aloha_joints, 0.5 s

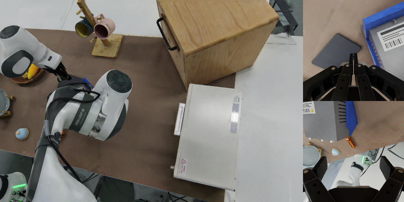R joints 20 -21 -12 -135 38 108 39, 390 -158 243, -14 62 -77, -70 -61 -36, 87. L joints -48 21 23 -94 -12 113 37, 587 82 136, 0 -2 -100, -84 -55 1, 4. Camera 254 -572 924, 31 24 -92, 20 -96 -18
[-0.843, 0.360, 0.403, -1.641, -0.211, 1.976, 0.645, 0.05, 0.357, -0.365, -0.204, -2.355, 0.663, 1.881, 0.687, 1.00]

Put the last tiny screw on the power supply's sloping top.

[-0.940, 0.367, 0.414, -1.492, -0.182, 1.831, 0.288, 0.00, 0.357, -0.365, -0.204, -2.355, 0.663, 1.881, 0.687, 1.00]
